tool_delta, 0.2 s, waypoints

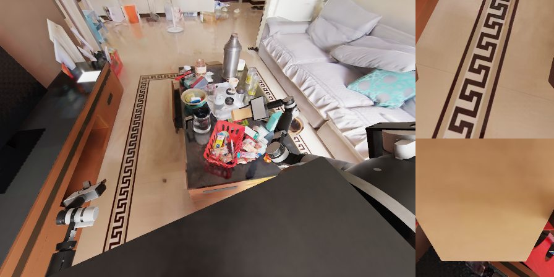R 251 710 714, -70 66 29, 18 55 -81, 71. L -642 836 261, -28 69 67, 92 -1 40, 74. Base. Head -23 54. Camera 867, 1 82 58, 100 -1 0

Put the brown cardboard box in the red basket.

R458510493478498487489 B500500500 E501500
